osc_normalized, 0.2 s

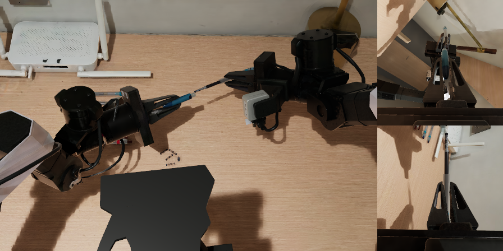R 412 -146 161, 47 76 -45, 56 13 82, 8. L 376 -32 160, 35 -93 -9, 68 18 71, 10. Camera -11 7 851, 44 -8 -90, -13 -99 3

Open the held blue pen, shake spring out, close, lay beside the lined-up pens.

[0.000, 0.000, 0.000, 0.000, 0.000, 0.000, 1.00, 0.000, 0.002, 0.001, 0.000, 0.000, 0.000, 1.00]
